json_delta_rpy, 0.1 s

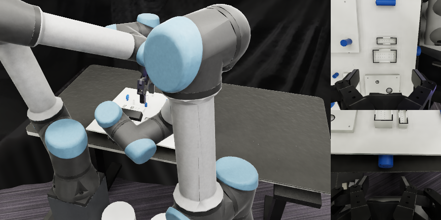R 172 117 60, 50 0 -87, -1 -100 -1, 52. L 343 120 167, -12 1 -99, -99 1 12, 85. Camera -619 -251 840, 78 24 -58, 30 -95 0

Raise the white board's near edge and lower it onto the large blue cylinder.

{"left": {"position": {"x": 0.0, "y": 0.4, "z": 0.1}}}
